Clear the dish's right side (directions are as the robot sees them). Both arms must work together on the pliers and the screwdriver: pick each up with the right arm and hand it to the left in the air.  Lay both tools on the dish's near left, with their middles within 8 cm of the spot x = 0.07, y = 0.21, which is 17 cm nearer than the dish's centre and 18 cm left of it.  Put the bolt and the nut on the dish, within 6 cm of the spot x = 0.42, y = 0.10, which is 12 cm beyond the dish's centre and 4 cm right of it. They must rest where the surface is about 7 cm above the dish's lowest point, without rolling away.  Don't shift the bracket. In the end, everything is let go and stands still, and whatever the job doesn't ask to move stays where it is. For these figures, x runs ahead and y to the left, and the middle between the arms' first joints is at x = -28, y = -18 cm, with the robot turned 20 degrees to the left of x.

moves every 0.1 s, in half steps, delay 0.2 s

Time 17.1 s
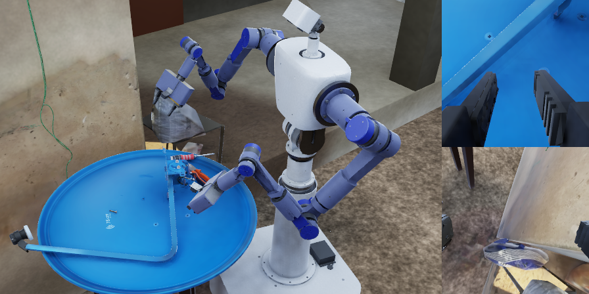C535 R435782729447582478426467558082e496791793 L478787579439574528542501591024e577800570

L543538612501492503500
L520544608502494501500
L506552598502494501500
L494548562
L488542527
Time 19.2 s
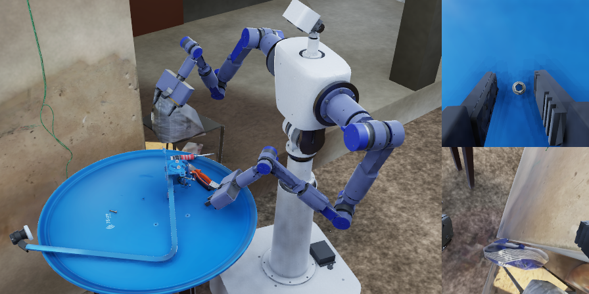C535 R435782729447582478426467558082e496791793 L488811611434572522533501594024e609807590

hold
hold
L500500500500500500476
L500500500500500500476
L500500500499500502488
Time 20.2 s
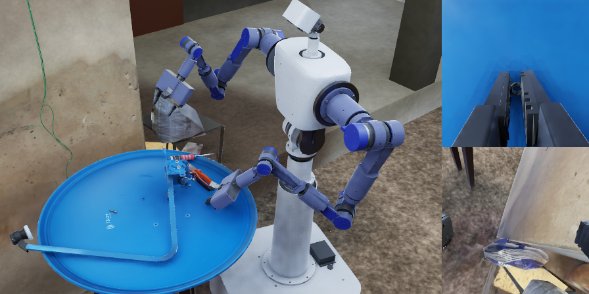C535 R435782729447582478426467558082e496791793 L488811611434571523533501594007e608807589

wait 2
R500500500500500500495 L507474492500500500506
R500500500500500500495 L514448484
R500500500500500500492 L510430446500504500500
R500500500500500500492e495488519 L501422411498506499500
R500500500500500500492e493484525 L483426391498508499500
R500500500500500500492 L469438388501510498500
R500500500500500500492 L434450403499508497500
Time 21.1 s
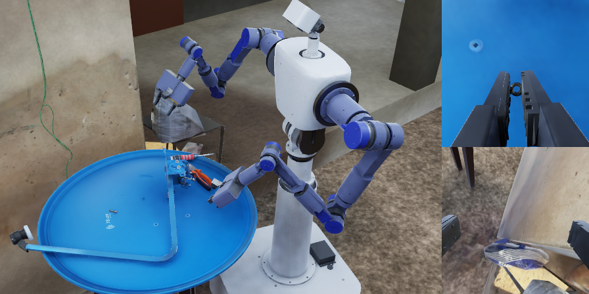C535 R435782729447582478426467558071e495790795 L491798597436573524537501593007e598806582

R500500500500500500492 L405458422498510499500
R500500500500500500492 L385466447498510499500
R500500500500500500492e493484525 L375476464499508497500
R500500500500500500492e492482527 L370482477499510497500
R499500502500500500492 L370484483501510498500
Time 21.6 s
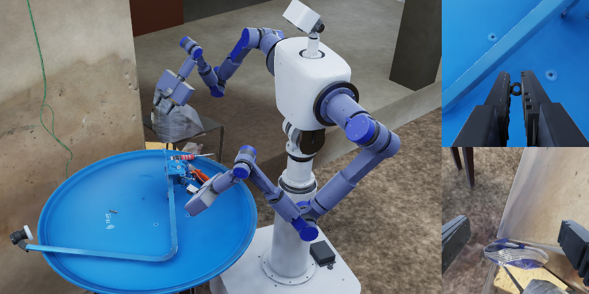C535 R435782729447582478426467558057e495789796 L469788577441575529545501589007e571797565

R500500500500500500492 L368488498501508498500
R500500500500500500493 L370492511501508498500
R515506478496508499500 L377500537503502499500
R529512455494514498500e492506471 L383506557504494500500
R548520422491520497500e495518434 L394518573506494500500
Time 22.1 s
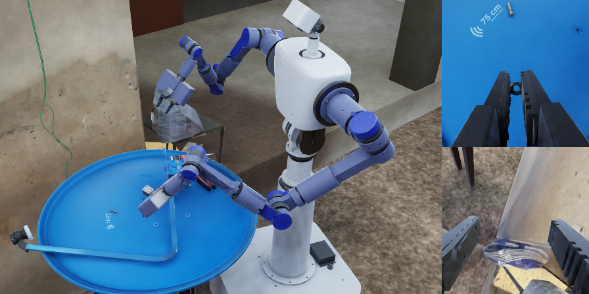C535 R435782729447582479426467559045e495788796 L435787575445577534551499586007e548778561

R560526401487528495500 L403524583507494498500
R568526391485530494500 L421538581506494500500
R568526391485530494500 L435548576
R568528391485530494500e534524387 L466550551
R568528391487530495500e542518392 L486538531
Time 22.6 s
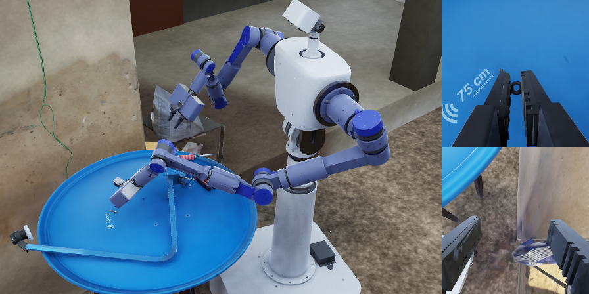C535 R449788706445582483443478579044e497795774 L409795595444575535547494588007e535764571

R563526400489526496500 L495528513
R561524405489524496500 L499520504
R545518431493518497500 L500512500
R530514454494510500500 L502508501
R512508479496506500500e526506482
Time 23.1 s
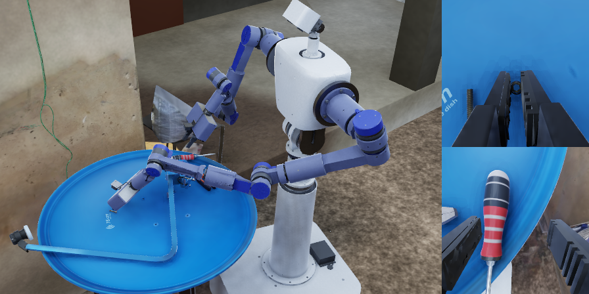C535 R465794681445582488465490593044e508799748 L406803601444575536547494588007e534762576

R504504495e516504491
hold
hold
hold
L498500499501500498518
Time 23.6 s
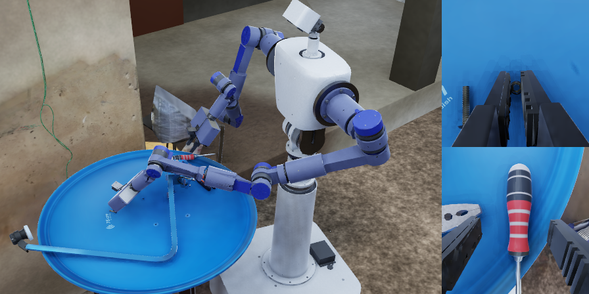C535 R468795676445582488469492595044e513800743 L406804601444575536547493588007e534763576

L498500499501500498518
L500498500500500500509
hold
hold
hold
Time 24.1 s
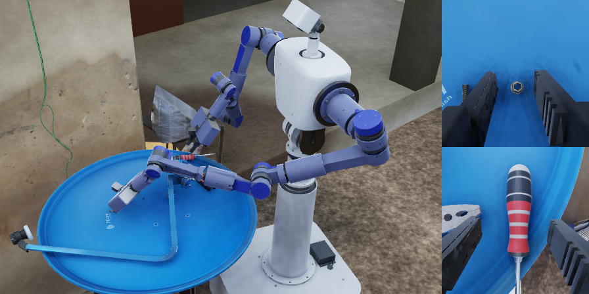C535 R468795676444582488469492595044e513800743 L406804601444575536547493588024e534762576

R499514502508500501500 L502486494
R499528504516502504500 L502472488
R493544506516504504500 L503454482
R491556507514504503500e527512514 L504444478
R493544506507502503500e531514514 L503454482
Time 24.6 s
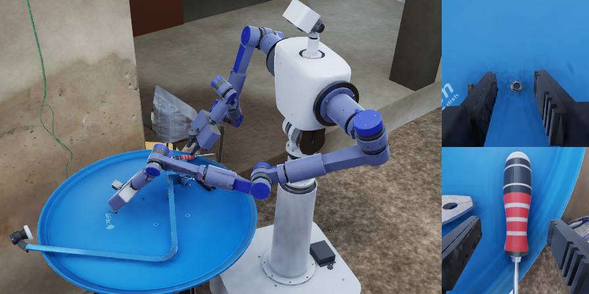C535 R468800677443582495470485594044e513800744 L407801600445575536547493588024e533762575

R496530505 L500470487
R497518503 L500486494
R499512504 L501494498
R499506502
hold
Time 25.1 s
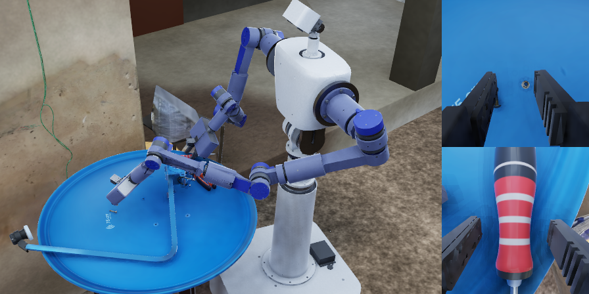C535 R466808678441581499471480594044e517802747 L407792597444575535547494588024e532760573

hold
hold
R500502500500500500460 L500500500500498500532
R500502500500500500460 L500500500500500500532
R501502498501500498468 L500500500500500500520
R500500500500500500480
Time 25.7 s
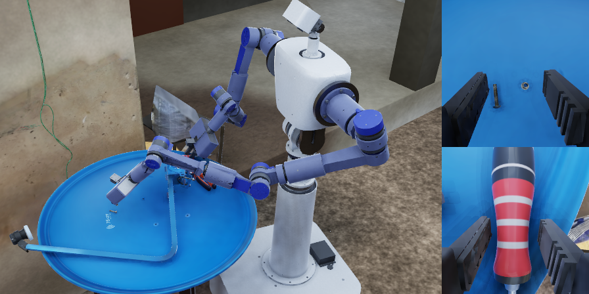C535 R465808678441581499471480594025e517802747 L407792597444575535547493588045e533760573

R500500500500500500480
R500500500500500500480
hold
R513474500501496498490 L520494480500502500500
R524448498501490498490 L542490462497504501500
R535446481500472496490 L573486436494504500500
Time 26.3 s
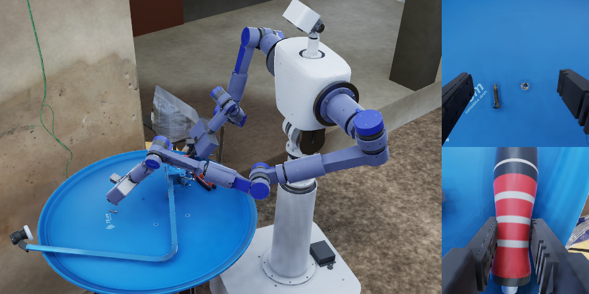C535 R466808678442582499471480593020e517802747 L408791596444575536547493588056e534761572

R540450466498456495490e496494482 L595480418494506500500
R540464462498446493490e498498493 L608484421493506502500
R536476460499442491490 L616484434493506502500
R536482456499442491490 L627488458496514500500
R537484452499440491490 L633490475498524499500
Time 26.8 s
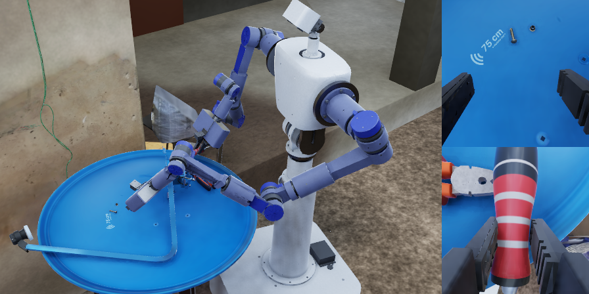C535 R477797672451585480438482576020e514800743 L430785579445576534551499586056e544775562

R539484446500440489490 L635494493499526497500
R541486441500442489490 L634496507499526497500
R549486425497440490490 L633498520498526499500
R559484411497440490490 L633498526498526499500
R566484397499442491490 L631496538499528497500
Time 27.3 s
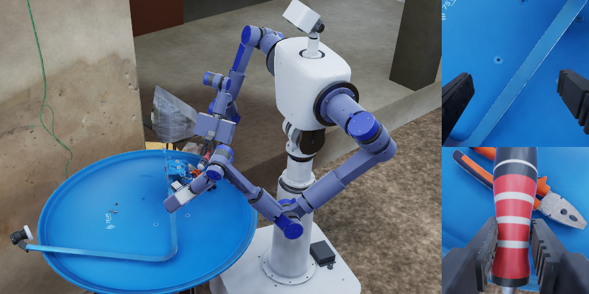C535 R488794657478588459405490530020e509797740 L466782576454577543569501572056e559788556

R570486387499442491490 L627494549501528498500
R567486390499446491490e482456427 L619494564500526500500
R564486398499450491490e484454428 L613494574498526499500e543520495
R545490425500464494490 L601494578499526497500e536512484
R532492450500476496490 L590496572499524497500
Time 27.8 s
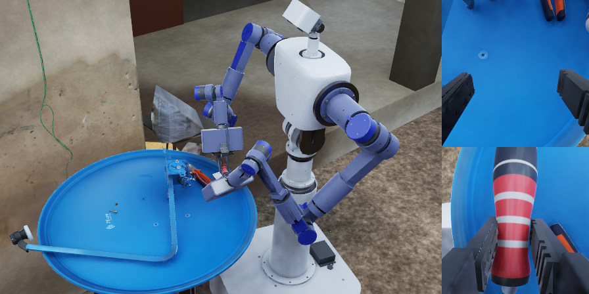C535 R505791630509589455403498477020e505789724 L499781589466578553585501553056e571796558

R515494476498488499490 L564496556500516500500
R503496493 L543496539500510500500e517500472
L521498518e510496461
L506502500
hold
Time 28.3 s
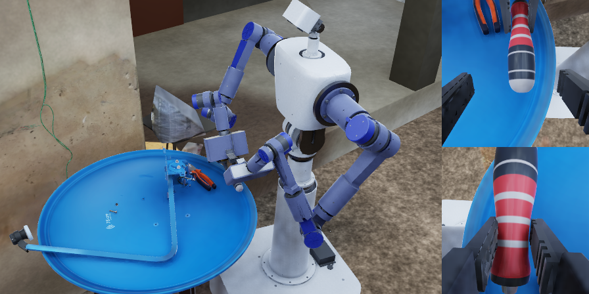C535 R511790621518588457407501462020e505784716 L517780604476579557592499539056e576798557

hold
L497510507
L494518515
L493532523e528508487
L491542531500498500500e536510488
L492544527
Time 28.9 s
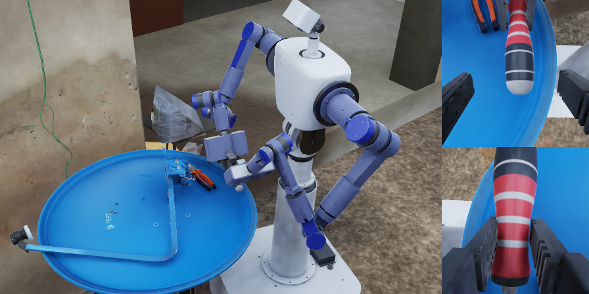C535 R511790621518588457407501462020e505784716 L517782606476579557592501539056e579798555

L492540527
L494530521
L497520514
L498510506
hold
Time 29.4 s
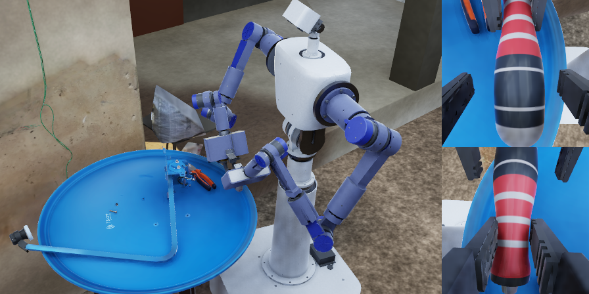C535 R511790621518588457407501462020e505784716 L515791612475579556592500540056e585801555

hold
hold
L500500500500500500460
L500500500500500500460
L500500500500500500460
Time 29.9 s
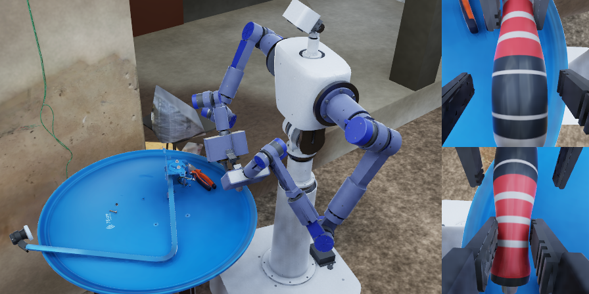C535 R511790621518588457407501462020e505784716 L514792613475579556592500540050e586801555

L500500500500500500473
L500500500500500500477
L500500500500500500477
L500500500500500500477
hold
hold
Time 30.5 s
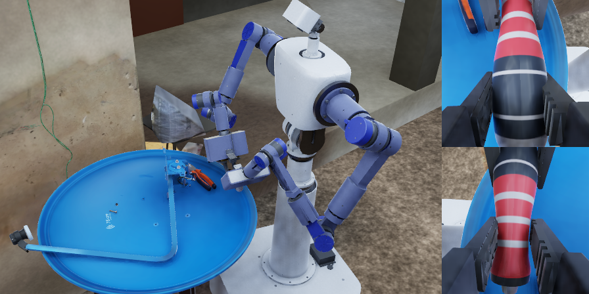C535 R511790621518588457408500461020e505784716 L514792613476579556592501539024e586801555

hold
hold
R500500500500500500530
R500500500500500500530
R500500500500498500523
R500500500500498500506
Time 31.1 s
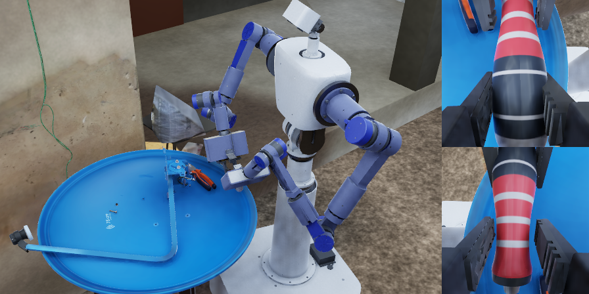C535 R511790621518588457407501463035e505784716 L514792613475579556592500539024e586801555

hold
hold
hold
R497476507
R494452517
R462454545499494504500
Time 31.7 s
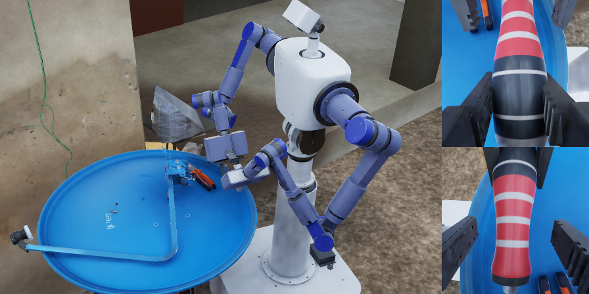C535 R511789621518588457408501462049e504784717 L514792613475579556592500539024e586801555

R435466572496488505500
R421504581495486507500 L492504476500498500490
R417534580497482509500e442514598 L485508449502496501490
R415546579497482507500e445512608 L477514412504492501490
R415548579497482507500 L471518389503490503490
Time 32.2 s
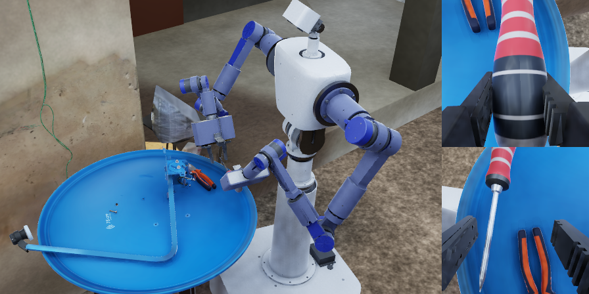C535 R497783636519588456412495452049e495783725 L513793610475578557592500540024e587801554

R421546575497486507500 L468520379503488503490
R427544571498488506500 L468520379504488501490
R447532551497490503500 L467524381506488502490
R464522534499494504500 L469528382505488504490
R483512517 L472536398512470509490
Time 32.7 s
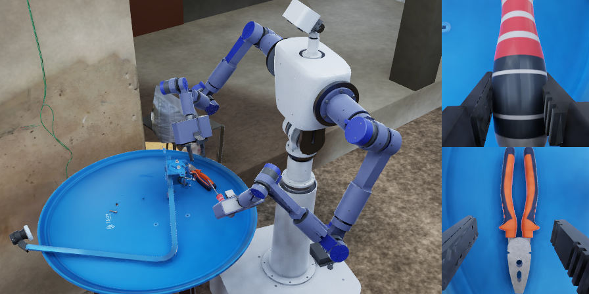C535 R477794655519588456421487440049e486786748 L505798581468576557588501548024e595800544

R496504505 L475544414519454511490
L488554446519456511490
L492556471515462510490
L495554492509480503490
L495548502504494501490
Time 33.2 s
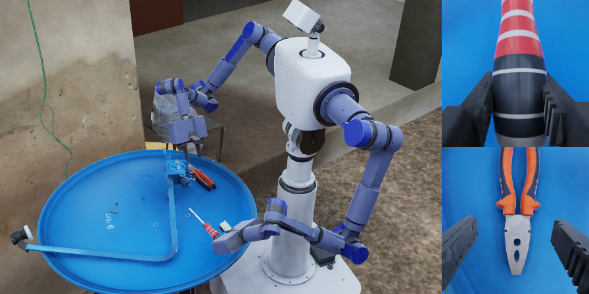C535 R474796658519588456422486438049e485786753 L499809558444565551568501573024e609804545

L495532502
L499522504
L497512503
L499508502
hold
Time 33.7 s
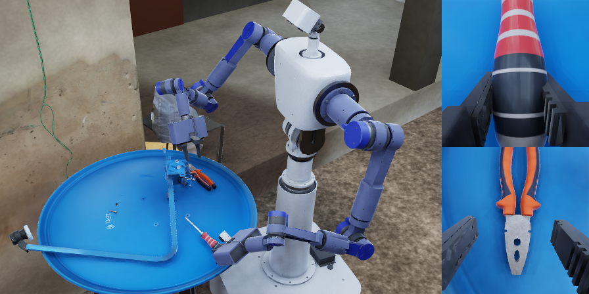C535 R474796658519588456422486438049e485786753 L497817558440562550563500577024e616806552

hold
hold
hold
L500500500500500500524
L500500500500500500524
L500500500500500500518
